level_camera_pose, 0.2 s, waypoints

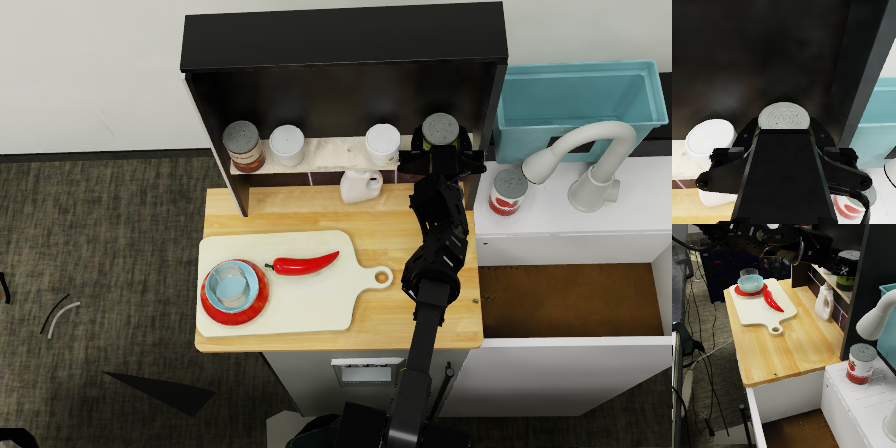R 75 758 427, 4 33 94, 100 0 -4, 43. Camera 937, -6 92 39, 100 7 0
R519690357504533594600500496043

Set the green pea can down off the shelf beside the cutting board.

R518688357503533594600499497000
